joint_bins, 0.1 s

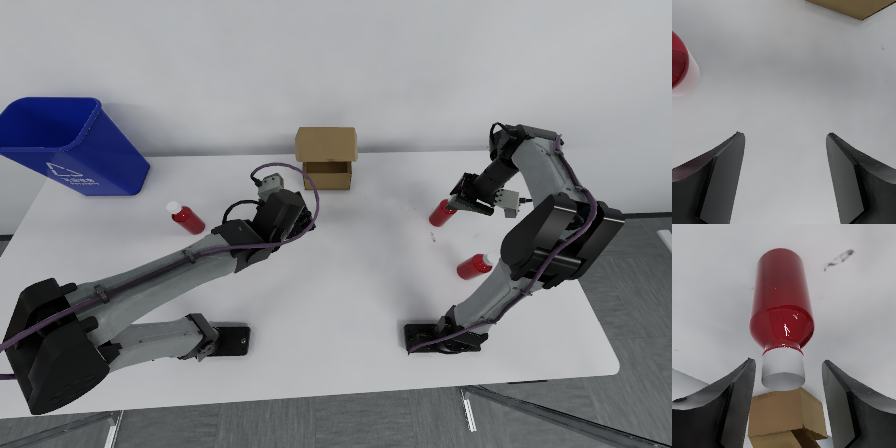R joints -16 113 100 -79 -2 103, 371 -377 134, -3 5 -100, -87 49 5, 55. L joints -44 81 52 -17 -26 -51, 301 84 138, 75 -13 -65, 14 -93 35, 67. Camera -1 1 728, 44 -3 -90, -1 -100 3

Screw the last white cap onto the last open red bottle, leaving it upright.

128 128 128 128 128 128 163 133 123 125 119 131 120 182
